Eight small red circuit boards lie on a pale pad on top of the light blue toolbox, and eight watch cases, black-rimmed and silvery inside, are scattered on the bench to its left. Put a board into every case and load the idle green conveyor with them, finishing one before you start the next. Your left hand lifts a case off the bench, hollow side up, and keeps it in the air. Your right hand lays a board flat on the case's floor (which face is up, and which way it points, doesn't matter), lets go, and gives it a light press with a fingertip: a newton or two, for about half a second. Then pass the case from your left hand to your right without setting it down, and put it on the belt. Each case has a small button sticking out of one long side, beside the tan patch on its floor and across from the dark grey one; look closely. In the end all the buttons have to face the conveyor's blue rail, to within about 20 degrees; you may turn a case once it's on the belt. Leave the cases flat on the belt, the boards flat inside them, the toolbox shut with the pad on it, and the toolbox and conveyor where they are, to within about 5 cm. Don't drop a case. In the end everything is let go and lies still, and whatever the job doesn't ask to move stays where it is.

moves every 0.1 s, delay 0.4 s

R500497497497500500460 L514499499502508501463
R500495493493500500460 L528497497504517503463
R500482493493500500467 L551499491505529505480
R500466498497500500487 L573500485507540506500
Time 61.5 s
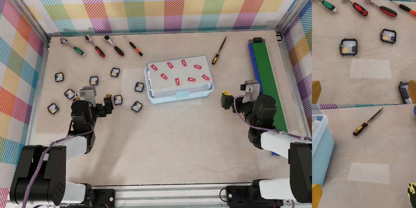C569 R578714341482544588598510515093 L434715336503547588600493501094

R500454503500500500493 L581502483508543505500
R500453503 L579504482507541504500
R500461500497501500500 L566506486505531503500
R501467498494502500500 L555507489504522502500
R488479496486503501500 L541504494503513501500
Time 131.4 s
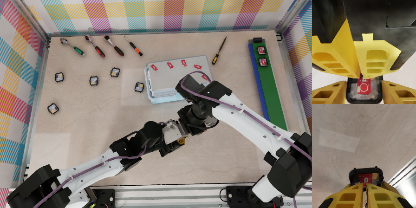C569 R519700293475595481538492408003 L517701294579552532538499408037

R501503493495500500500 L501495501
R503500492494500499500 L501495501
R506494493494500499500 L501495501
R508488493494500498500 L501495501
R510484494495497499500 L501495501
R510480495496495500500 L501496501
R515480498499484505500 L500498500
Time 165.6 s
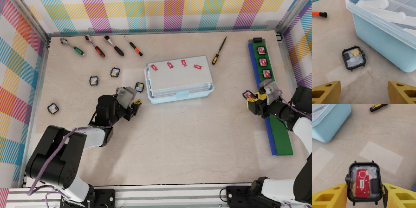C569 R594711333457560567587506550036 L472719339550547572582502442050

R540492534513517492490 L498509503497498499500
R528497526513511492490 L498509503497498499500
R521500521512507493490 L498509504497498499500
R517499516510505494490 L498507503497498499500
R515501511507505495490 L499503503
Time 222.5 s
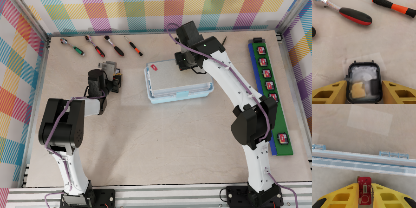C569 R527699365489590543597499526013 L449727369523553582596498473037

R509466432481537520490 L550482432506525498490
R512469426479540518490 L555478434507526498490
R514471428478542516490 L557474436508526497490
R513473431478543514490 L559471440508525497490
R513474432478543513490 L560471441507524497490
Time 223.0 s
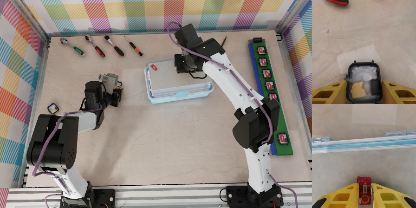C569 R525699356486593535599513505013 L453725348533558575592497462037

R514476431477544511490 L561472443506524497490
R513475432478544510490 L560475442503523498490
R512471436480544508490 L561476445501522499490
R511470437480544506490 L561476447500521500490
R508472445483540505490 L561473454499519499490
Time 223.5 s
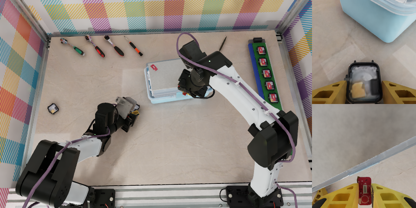C569 R525699328482598511586521454013 L473720322554557563577497436037

R507476450485535504490 L562466463500517498490
R501480462491525503490 L558460475502514496490
R495482472496517503490 L551460480503512495490
R492482483501509503490 L537469486502508496490
R493482491504505503490 L528476489501505497490
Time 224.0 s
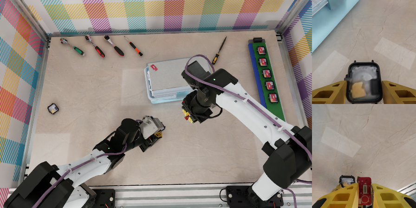C569 R525699304478597490554504416013 L498714301571557542552498414037

R497479499506503503490 L517484494501502497490
R500477504507503504490 L511489497
R503477505507503504490 L507491499
R503477506507503504490 L507491499
R504477505507503504490 L507491499
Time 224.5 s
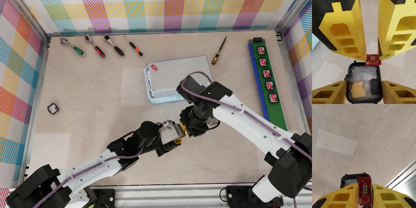C569 R522701292478596481542492409013 L515703294579553532538499407037

R504476505507503504490 L507490499
R504478505507502503490 L507491499
R503483504505501502490 L506491501
R502490504503501501490 L504493501
R502495504 L502496501
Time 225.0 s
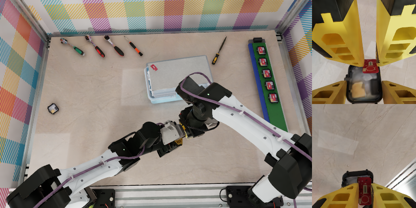C569 R521700292477596482541493409013 L515703294578553532538499408037

R502497504 L501498501
R502497503 L501498500
R502499501 L501498500
R503500500 L501498500
R503501499 L500498501
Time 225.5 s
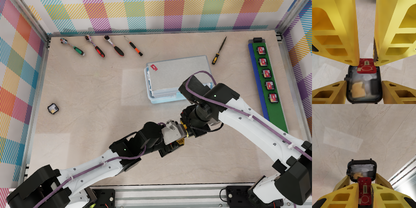C569 R521696292473595487540499408013 L517702294579552532538499408037

R502501499 L500498501
L500498501
L500498501
L500498501
L500498501
hold
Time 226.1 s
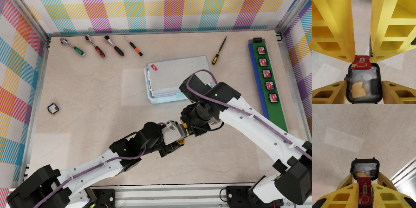C569 R521695293473596488540499408013 L517702293579552532538499408037

R497505501502500500490 L500498501
R494510502503500501490
R494513501503500501490
R495516500
R495515499
R494512499502499502490
R493508500502498502490
R494507500502498502490
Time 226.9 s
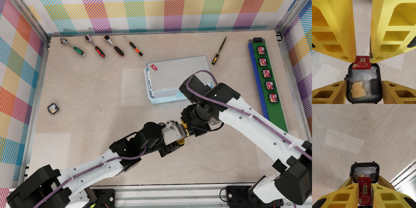C569 R522697293474596488539499408013 L517702293579552532538499408037

R494506499502498502490
R494506499502498502490
R494506499502498502490
R495506499
R495505500
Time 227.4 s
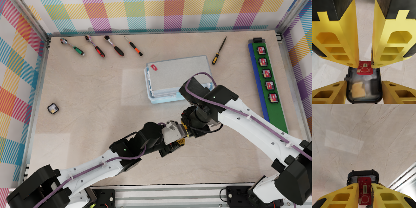C569 R522699293475596488538498408013 L517701294580551532538499408037

R496502501
R498501501
hold
hold
hold
R501501497499500499514
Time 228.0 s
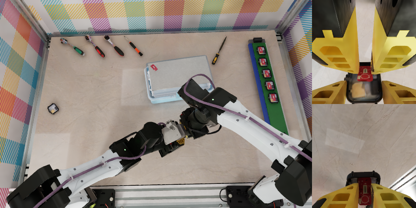C569 R521701293474596489540500408013 L517702294579552532538499408037

R503501495497500499506
R505496492493499498500
R506489490489499497500
R504488494488499497500
R499489498487500498500
R500497496488500498500
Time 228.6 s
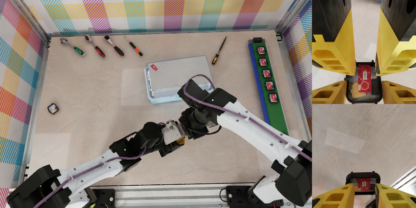C569 R520701292474596489540501408020 L517701294579551533539499408037

R503501493489500497500
R503503492491500498488
R500504494492501499488
R498507495493501500500
R498510494493501499500
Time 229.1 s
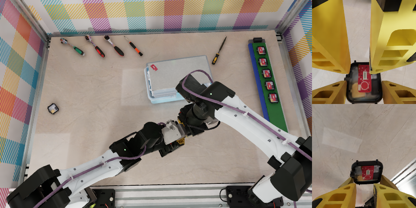C569 R519697293474596485541497409018 L517701294579551533539499408037

R497512495493501500500
R496514496493501500500
R496519495493501499500
R496523493493501499500
R496520493493501499500
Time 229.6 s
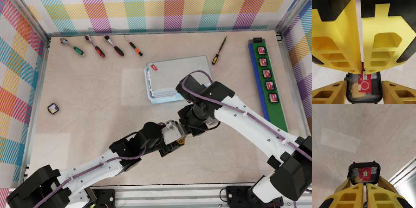C569 R520698293475595484541496409003 L517701294579551533538499408037

R496514494493501499500
R497511495493501499500
R497511495493501499500 L501498501
R501502496493501498500 L501498501
R505494496493501497500
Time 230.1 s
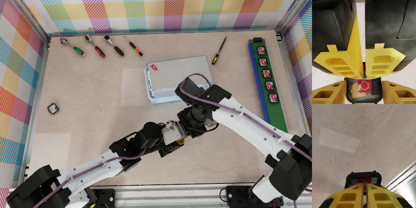C569 R520701292475595483541495409003 L517702293579552532538499408037

R507489502500501499500 L502497501
R509485508506500500500 L502497501
R510487508508500500500
R511488508511500501500
R509493506508501501540
R507498505505501500540 L498504499
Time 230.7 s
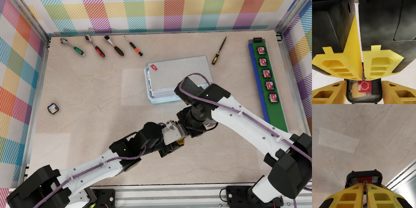C569 R519701292475595482541494409003 L517702293579552532538499408037

R503502506504501500534 L498504499
R503506505503501500514 L498504499
R503507503502501499507 L498504499
R503506503 L498504499
R503503503 L498504499
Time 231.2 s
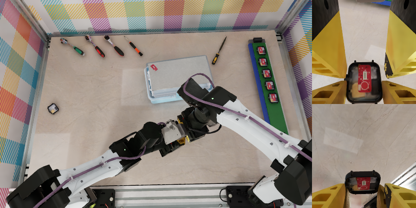C569 R520700292474596488541500409045 L517700294580550533538499408037

R504503503 L498504499
R504500503 L498504499
R503498504 L498504499
R503497504 L498503499
R504497503 L498503500
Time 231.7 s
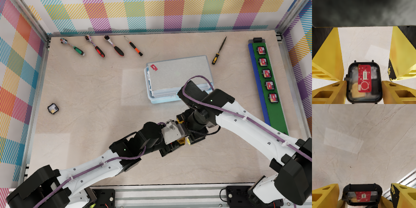C569 R521703292474596488541500409055 L517700294580550533538499408037

R504497503 L499502500
R504497503
R503497502
R501497501
R501497500
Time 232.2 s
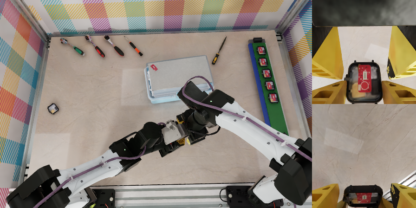C569 R521704292474596489541500409055 L517701294580551532538499408037

R501498500
hold
hold
hold
R501500499499500500460
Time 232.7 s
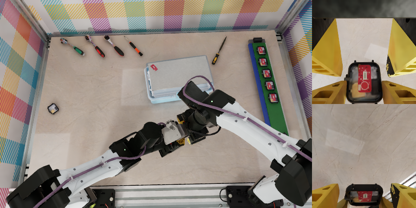C569 R521704293474596490541502409055 L517701294580551532538499408037

R501500500499500499460
R500500500499500500464
R501500499499500499465
R501500499499500499465
hold
hold
